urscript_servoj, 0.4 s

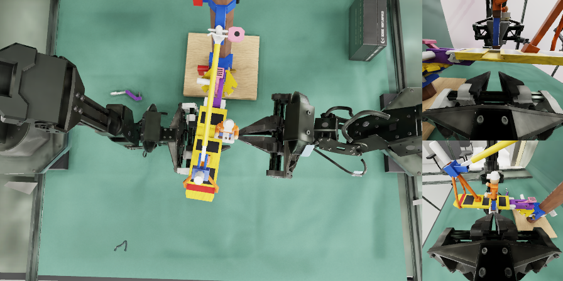R joints 12 -4 49 37 -26 -27, -32 -29 152, 9 91 -41, 100 -9 0, 1. L joints -4 38 46 -1 -91 -1, -29 3 86, -4 -99 12, -100 4 2, 21. Camera -154 8 795, 17 3 -98, 1 -100 -3
servoj([0.2084, -0.0691, 0.8528, 0.6522, -0.4506, -0.4759]) # right
rq_move(252) # right
servoj([-0.0706, 0.6683, 0.8046, -0.0129, -1.5865, -0.0187]) # left
rq_move(183) # left

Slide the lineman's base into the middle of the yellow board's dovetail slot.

servoj([0.2010, -0.0482, 0.8027, 0.6824, -0.4356, -0.5096]) # right
rq_move(248) # right
rq_move(181) # left
